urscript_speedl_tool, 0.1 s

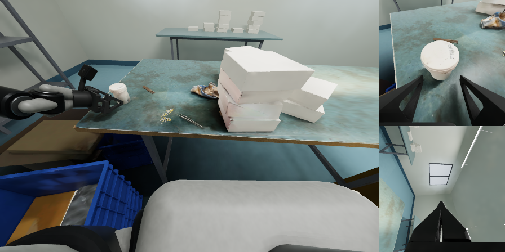R 508 -169 524, 45 -23 87, -16 -97 -17, 0. L -306 276 405, 46 51 73, 85 0 -53, 78. Base. Camera 304, 1 73 69, 100 -2 0

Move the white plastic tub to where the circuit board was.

speedl(in_tool([0.000, 0.000, 0.000, 0.00, 0.00, 0.00]), a=5) # right
rq_move(255) # right
speedl(in_tool([0.018, 0.000, 0.043, 0.00, 0.00, 0.00]), a=5) # left
rq_move(38) # left
set_base([0.000, 0.000, 0.00])
